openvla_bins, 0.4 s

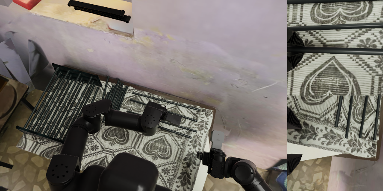R 298 287 1102, 5 11 99, 99 15 -7, 48. L 63 166 1291, 0 43 90, -33 85 -41, 12. Camera 1303, 0 -44 -90

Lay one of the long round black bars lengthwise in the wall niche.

128 128 128 128 128 128 131 84 67 86 156 136 123 0
